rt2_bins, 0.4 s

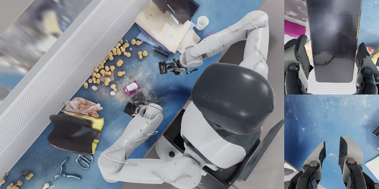R 309 -167 120, 24 25 -94, 71 -70 0, 21. L 335 157 97, 41 11 -90, -26 96 -1, 70. Camera 231 215 1411, 9 -12 -99, -79 -62 0

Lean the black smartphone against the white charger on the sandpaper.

0 128 128 128 128 128 128 209 143 96 129 136 97 62 195
